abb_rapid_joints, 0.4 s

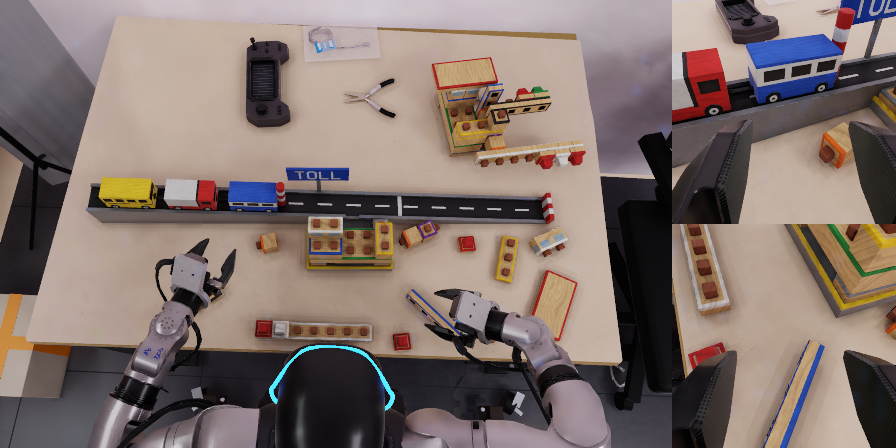R joints -39 -106 69 -10 64 -29 45, 217 -175 104, 28 78 -56, 96 -29 7, 56. L joints 13 66 14 -29 -63 16 1, 300 221 131, 91 -28 -29, -30 -95 -3, 51. Camera 49 -6 985, 34 2 -94, 6 -100 0
T_ROB_R: MoveAbsJ [-38.5,-106.4,69.1,-10.2,63.9,-29.4,45.2], vmax, fine, tool0;
T_ROB_R: g_MoveTo 56.0;
T_ROB_L: MoveAbsJ [12.7,65.7,14.2,-28.7,-63.1,15.9,0.7], vmax, fine, tool0;
T_ROB_L: g_MoveTo 51.2;

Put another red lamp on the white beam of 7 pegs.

T_ROB_R: MoveAbsJ [-41.2,-98.5,68.2,-6.6,52.6,-27.8,54.1], vmax, fine, tool0;
T_ROB_R: g_MoveTo 55.3;
T_ROB_L: MoveAbsJ [-2.0,62.0,7.0,-31.7,-69.6,23.7,27.7], vmax, fine, tool0;
